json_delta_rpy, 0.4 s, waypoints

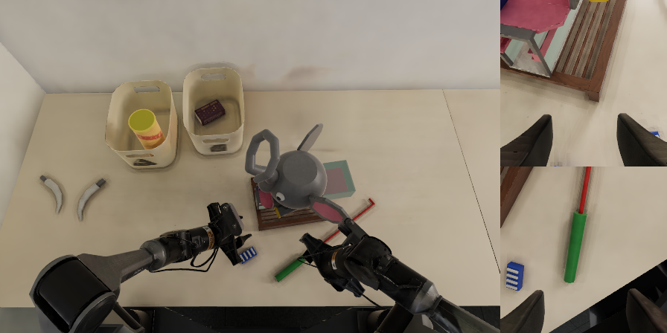R 126 -139 150, 9 18 -98, -68 -71 -19, 57. L 234 41 73, 36 -59 -72, -89 -45 -8, 46. Camera 21 8 915, 42 1 -91, 0 -100 -1

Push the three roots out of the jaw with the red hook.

{"right": {"position": {"x": -5.3, "y": 60.5, "z": -89.4}, "rotation": {"roll": -8.4, "pitch": 9.6, "yaw": -12.4}, "grip": 0.59}, "left": {"position": {"x": 107.4, "y": -8.3, "z": 46.0}, "rotation": {"roll": -20.7, "pitch": -5.4, "yaw": -20.6}, "grip": 0.49}}
